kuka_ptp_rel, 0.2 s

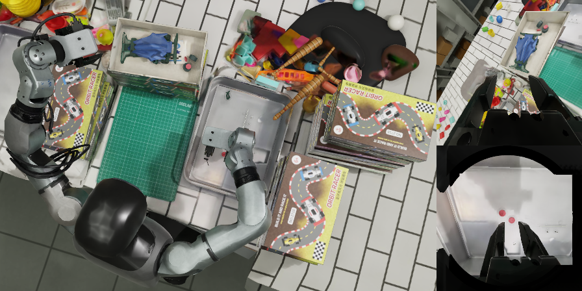R joints -104 -58 95 7 33 27 66, 309 -131 32, -3 13 -99, 99 12 -1, 23. L joints -124 77 -67 28 -21 49 -80, 368 247 276, 63 -29 -72, -70 -61 -37, 54. Camera 143 -160 1256, 13 5 -99, 41 -91 0

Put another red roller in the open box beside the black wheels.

R: PTP_REL {A1 0.84, A2 0.11, A3 0.01, A4 0.16, A5 -0.27, A6 -0.32, A7 -0.57}
R: GRIP(22.7)
L: GRIP(54.6)
